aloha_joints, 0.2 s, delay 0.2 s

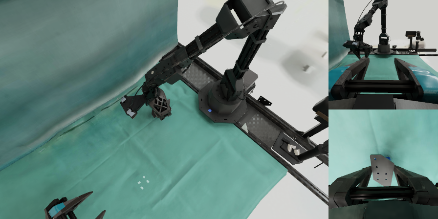R joints -33 2 40 -1 51 -20, 153 -229 35, -1 -5 -100, 98 -20 0, 47. L joints -1 10 73 0 -96 0, 2 118 173, 1 -98 22, -100 -1 0, 56. Camera -119 -17 689, 34 -31 -89, -68 -74 0
[-0.013, 0.170, 1.275, -0.001, -1.670, 0.001, 0.99, -0.569, 0.037, 0.690, -0.017, 0.897, -0.343, 0.84]

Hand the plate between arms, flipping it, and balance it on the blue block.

[-0.013, 0.170, 1.275, -0.001, -1.670, 0.001, 1.00, -0.569, 0.019, 0.679, -0.016, 0.926, -0.343, 1.00]
